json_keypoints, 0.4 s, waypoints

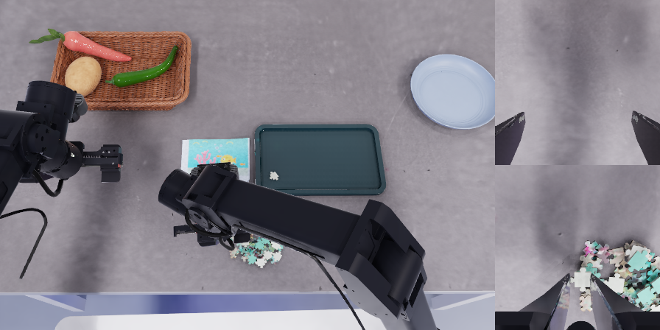R 224 17 28, 7 -8 -99, 5 -100 8, 16. L 312 264 139, 24 0 -97, -1 -100 0, 87. Camera -4 -3 848, 41 -2 -91, -3 -100 1
{"right": {"points": [215.5, 26.7, 147.4, 222.5, 35.4, 26.6, 224.5, -0.8, 29.6]}, "left": {"points": [283.5, 264.3, 255.4, 311.1, 210.8, 138.7, 312.3, 317.5, 138.9]}}

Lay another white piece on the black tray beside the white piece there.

{"right": {"points": [313.7, -69.3, 154.9, 309.0, -56.0, 34.4, 322.5, -88.6, 35.4]}, "left": {"points": [283.5, 264.1, 255.5, 311.2, 210.2, 138.8, 312.3, 318.0, 139.0]}}
